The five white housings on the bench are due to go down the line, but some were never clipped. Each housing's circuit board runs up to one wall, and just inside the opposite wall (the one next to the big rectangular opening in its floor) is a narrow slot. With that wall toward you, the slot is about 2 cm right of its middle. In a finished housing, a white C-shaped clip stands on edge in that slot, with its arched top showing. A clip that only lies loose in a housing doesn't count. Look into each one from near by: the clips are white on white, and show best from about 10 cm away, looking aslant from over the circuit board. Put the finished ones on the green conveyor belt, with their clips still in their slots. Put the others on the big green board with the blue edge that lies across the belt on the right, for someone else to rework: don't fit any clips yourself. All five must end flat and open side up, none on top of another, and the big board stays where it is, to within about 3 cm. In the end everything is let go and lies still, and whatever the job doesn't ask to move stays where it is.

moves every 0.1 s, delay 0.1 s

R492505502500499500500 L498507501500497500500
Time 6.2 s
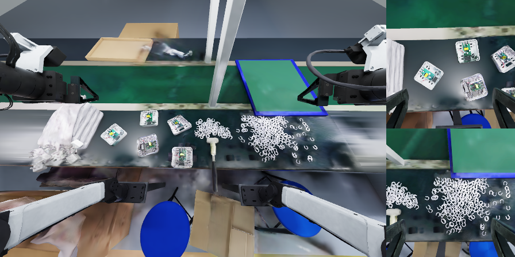C565 R589560305501588548600499500098 L413563309504589545600497497098

R484511503500497500500 L496514501500494500500
R466522507500494500495 L492529502501487500494
R454526510502493500495 L488535504503481501494
R444530514504492500493 L484546507505474502490
R441531519506493500495 L480552512507469503493
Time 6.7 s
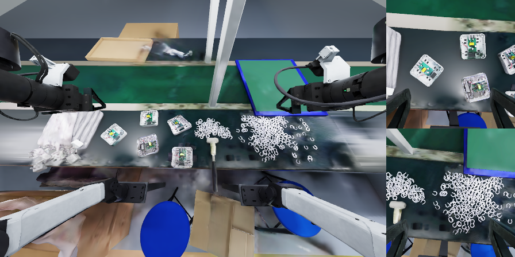C565 R573573305494591542599500514092 L411578307498592540599497511090

R439533523507494501493 L477559516507465503489
R438533525508495501495 L474560519509462504492
R437534527507495502493 L473557521510461504489
R436537529506495502495 L473558521510461505493
R434538529506495502493 L474553521510464504491
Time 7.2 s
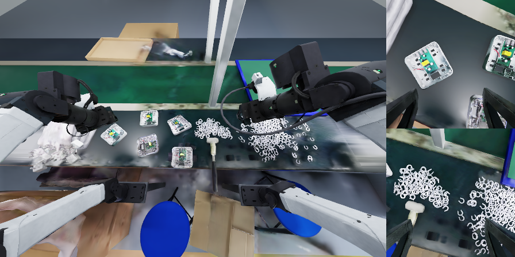C565 R549589309489591540596499529083 L405604308482592534588501547074

R433538528506494503495 L477549519509467505494
R431537528506493503493 L480537518509471505494
R431537528506493503500 L482530516509475504500
R429538527506492503494 L485521512508481504500
R428536527506491504500 L488515508506485503500
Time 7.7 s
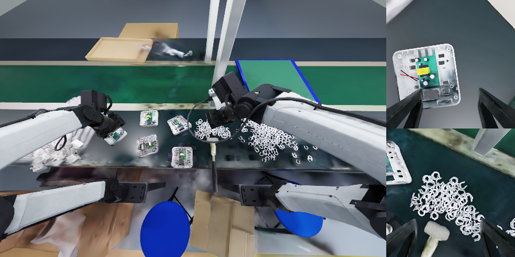C565 R520612315484592536590498544072 L398625312467590528566501575064

R427530528507491505494 L491507505504490503500
R427524530507491506495 L493503503503493503500
R435519527507493506495 L495501500501495503500
R443516523506493505500 L496502498500497502500
R457510517505495504500 L497503496499498502500
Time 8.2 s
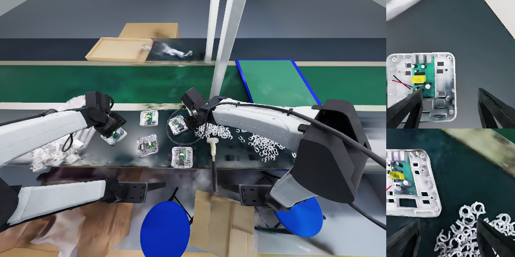C565 R498627321479591535584499554065 L397626314464589529560498580064

R467506513504496504500 L497503496499498502500
R478500509503497503500 L498503496
R486496507503498503500 L498502498
R489495506502498502500
R490495505502498502500
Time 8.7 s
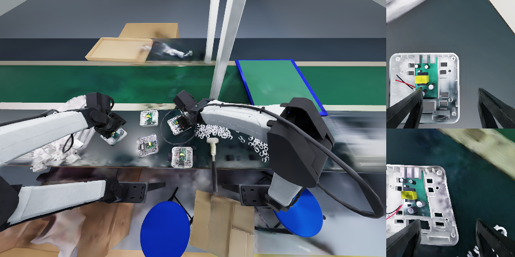C565 R491630324476590536583499556064 L396627313462588528558499581064

R490495505502498502500
R491497504
R492498503
R494499501
R497500500
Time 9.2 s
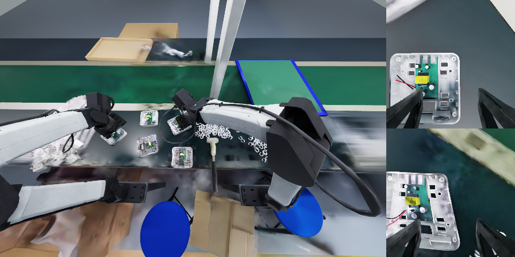C565 R489629325475589538582499557064 L396627313462588528558499581064

hold
hold
hold
hold
R500501503500501500464 L501501502500500500464
R500502505500501500464 L502503504500500500464
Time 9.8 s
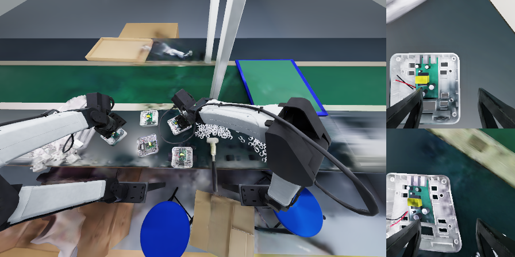C565 R488629326474589538582499558047 L396627313462588528559499581048

R500503508500500500481 L502505507500500500481
R501503509 L501505509
R502502509 L500502510
R502501508 L500499510
R503506507 L499501510
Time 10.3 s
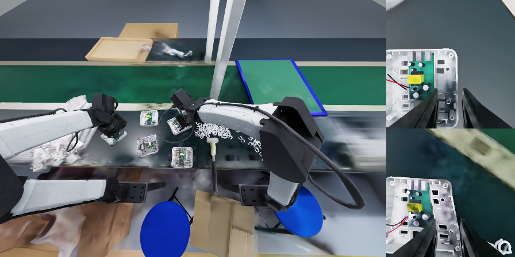C565 R487630327474589537581499559028 L397631314463589526559501581029

R503511505 L499504509
R504514503 L498507508
R505512502 L499505505
R506512501 L499505503
R507514500 L499505502
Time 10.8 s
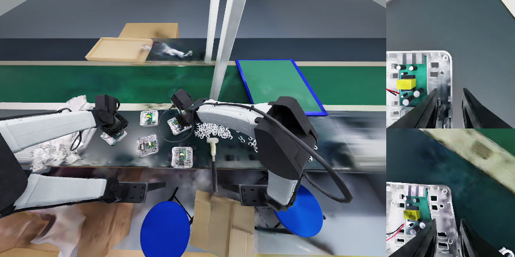C565 R486632329473588539581499559028 L397633316463589527559500581029

R508518499 L499507502
R509519498497501498500 L499508501
R510518497497501498500 L499506501
R510516498498501498500 L498504502
R510513498 L498502502
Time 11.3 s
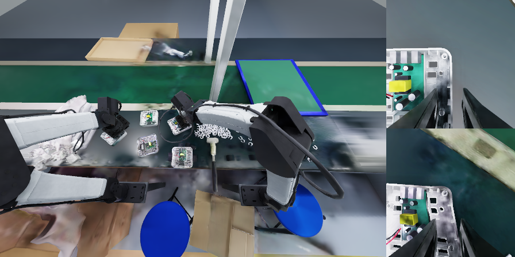C565 R485635329472588538581500559028 L397636316463589528559500581029

R509511498 L498501502
R509510498498501498500
R509510498498501498500
R508509498498501498500
R506506498
